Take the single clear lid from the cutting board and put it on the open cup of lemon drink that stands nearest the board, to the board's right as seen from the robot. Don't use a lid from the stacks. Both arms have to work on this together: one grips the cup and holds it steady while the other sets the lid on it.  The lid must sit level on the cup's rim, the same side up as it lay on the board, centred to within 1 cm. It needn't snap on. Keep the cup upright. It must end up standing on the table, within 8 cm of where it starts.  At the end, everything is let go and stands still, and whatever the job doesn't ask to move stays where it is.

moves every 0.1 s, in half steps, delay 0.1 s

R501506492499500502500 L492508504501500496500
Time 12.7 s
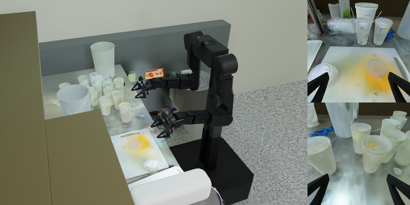C535 R467784698411536471469498595099e578782747 L504781587411533467465497593099e620782619

R498504482498498506500 L483514505501502490500
R499522461495496509500 L462532512505504481500
R501540443493496513500 L443542518507506475500
R506542449494498504500 L452534517507506481500
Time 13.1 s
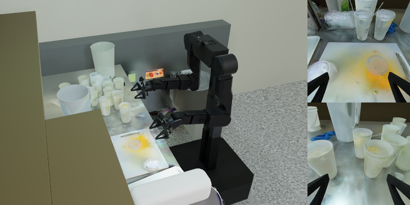C535 R466784695409527470468497595099e578782746 L501785587415543469465499594099e616782618

R505542451495496502500 L455538518507506479500
R500534447493496513500 L453552519508506471500
R502538452495498507500 L453538517507504481500
R504542446494496504500 L451534518507504481500
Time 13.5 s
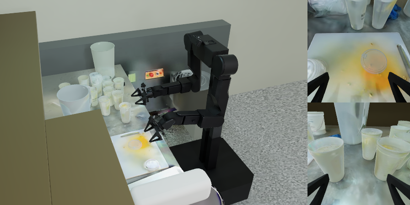C535 R467792687408520467466498594099e579783741 L492792590422557474468500595099e605782616

R499532444493496513500e478504479 L453550517508506471500
R496530452495496507500e474502484 L455540518507506479500
R497528448496494505500 L457532514504504482500
R495520456495498509500 L464540517506504477500e447484481
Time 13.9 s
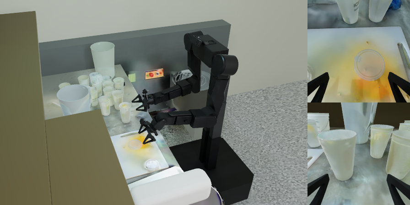C535 R468798679407512465465498594099e577783738 L484799592431569478470500595099e593780614

R497524450494496506500 L462540518507506479500e446482479
R497518456496496505500e473502486 L468524512503506486500
R494514468499498504500e470500494 L481524506503502486500
R494508468498496506500 L484526509504504489500
